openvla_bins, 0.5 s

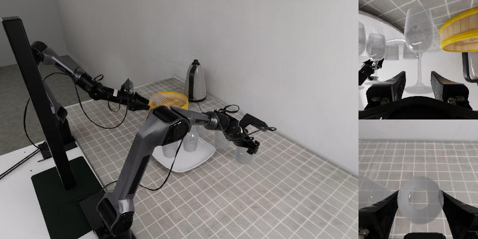R 270 102 951, 51 41 75, 61 44 -66, 80. L -148 -69 1071, 91 24 34, -16 -54 82, 45. Camera 684, 1 -84 -54

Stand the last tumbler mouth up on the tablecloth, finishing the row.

129 129 128 130 128 129 254 128 127 128 128 129 127 112
